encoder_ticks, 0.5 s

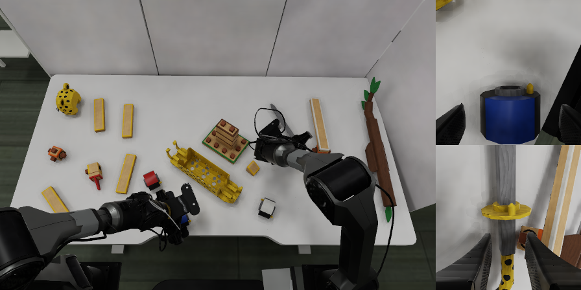R joints 29 124 -66 -58 57 44, 388 -263 42, 34 -61 -72, 33 -64 69, 29. L joints -51 91 -31 -2 19 17, 163 96 45, 13 -23 -96, -91 -42 -2, 79. Camera 4 -2 856, 43 -1 -90, 2 -100 2
2379,3454,1298,1389,2698,2550,29,1467,3081,1693,2025,2261,2238,79

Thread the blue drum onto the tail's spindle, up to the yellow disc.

2360,3475,1306,1359,2675,2572,29,1462,3127,1697,2026,2215,2235,79
